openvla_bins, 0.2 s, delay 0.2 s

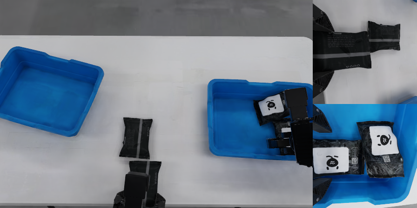R 383 106 862, 24 11 96, 96 -13 -23, 86. L -36 239 781, 8 -12 99, 99 11 -7, 75. Camera 845, 0 -46 -89

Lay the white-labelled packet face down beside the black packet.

126 127 130 128 117 133 205 128 129 131 127 127 126 82
